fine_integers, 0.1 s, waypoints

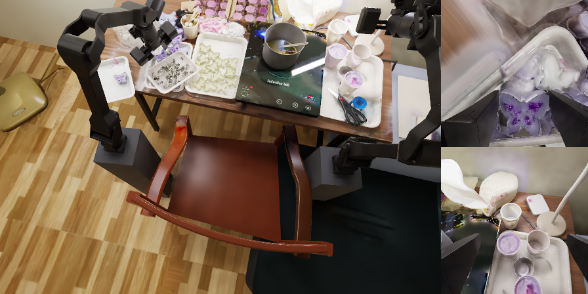R 351 -403 304, 78 -2 -62, 0 -100 2, 86. L 381 308 44, 24 0 -97, 73 -66 18, 45. Camera -281 15 851, 34 2 -94, 10 -100 2
35093,-40302,30371,28087,138,13573,8579,38071,30790,4351,27535,12435,3429,4504

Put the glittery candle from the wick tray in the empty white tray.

35067,-40333,30375,28074,124,13573,8579,38759,31636,6219,27579,12387,3465,4026
